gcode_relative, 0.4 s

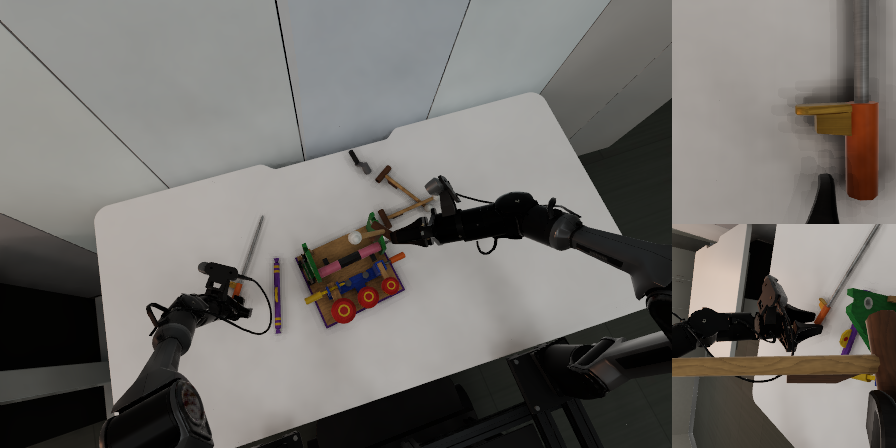R 338 -59 241, 23 85 -47, 16 -51 -85, 15. L 363 324 22, 16 -18 -97, -55 -83 7, 36. Camera 197 119 916, 29 -10 -95, -33 -94 0

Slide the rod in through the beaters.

T1 G91 G1 X0.0 Y0.0 Z0.0 A0.0 B0.0 C0.0 S0.0
T2 G91 G1 X0.5 Y-0.8 Z-3.1
